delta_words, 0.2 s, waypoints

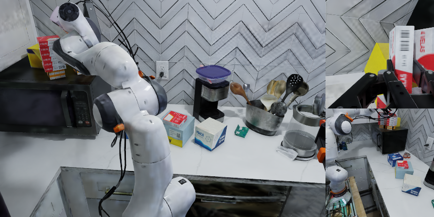R -405 311 1200, -23 45 86, 26 88 -39, 32. Camera 835, 0 51 86, 100 -1 0

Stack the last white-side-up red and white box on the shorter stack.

R right 10 down 4 near 16 ccw 1 open 41
